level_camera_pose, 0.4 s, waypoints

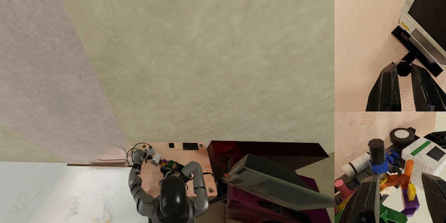R -5 1046 297, -44 68 59, -67 -69 29, 39. L -113 1100 414, 46 87 18, 35 1 -94, 13. Camera 1145, 2 77 64, 100 -2 0
R499761324456568559433431529039 L472775354546587518535501406013

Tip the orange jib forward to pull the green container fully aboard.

R498759324451559565442423526040 L472775354546587518535501406000
